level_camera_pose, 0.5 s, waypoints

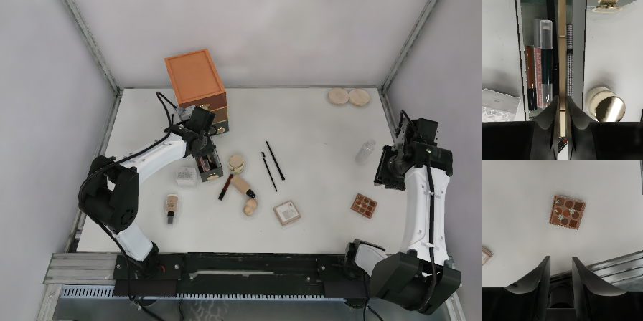R 389 744 369, 14 91 40, 94 0 -34, 23. L -132 838 543, -3 80 59, 93 -20 32, 6. Camera 940, -1 86 51, 100 1 0
R597686342514591540594500466023 L467710386497580559593480532006

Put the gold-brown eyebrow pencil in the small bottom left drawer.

R597686342515591540594500466023 L469722386497581559593480532000
